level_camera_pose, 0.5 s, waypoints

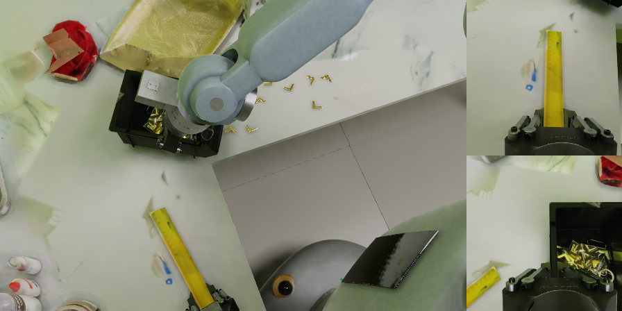R -140 883 320, -37 92 7, 19 0 98, 10. L -63 966 47, -28 84 47, 87 1 50, 31. Camera 978, 0 95 31, 100 0 0
R465721330463592507519500598010 L484741262472584547587501550031

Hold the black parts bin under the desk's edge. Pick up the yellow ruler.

R478720325460592502506500600000 L484738264474584548587500549000
